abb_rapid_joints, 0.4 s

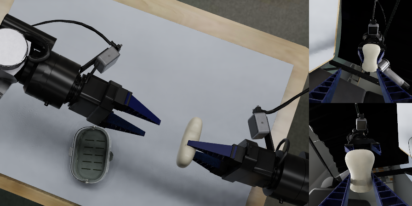R joints -21 -25 27 -60 -135 85 -107, 262 1 270, -1 99 14, -25 14 -96, 44. L joints -10 38 -11 -89 111 79 80, 272 86 257, -1 -95 -30, 26 -29 92, 78. Camera 160 29 1125, 18 7 -98, 36 -93 0
T_ROB_R: MoveAbsJ [-20.9,-25.4,27.1,-59.8,-134.7,84.6,-107.1], vmax, fine, tool0;
T_ROB_R: g_MoveTo 44.1;
T_ROB_L: MoveAbsJ [-9.8,38.4,-10.7,-88.5,111.4,79.3,79.9], vmax, fine, tool0;
T_ROB_L: g_MoveTo 78.2;

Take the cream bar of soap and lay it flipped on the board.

T_ROB_R: MoveAbsJ [-20.7,-25.1,27.4,-60.4,-134.5,84.1,-106.9], vmax, fine, tool0;
T_ROB_R: g_MoveTo 30.5;
T_ROB_L: MoveAbsJ [-11.6,35.5,-9.8,-82.2,115.4,82.6,84.3], vmax, fine, tool0;
T_ROB_L: g_MoveTo 78.8;
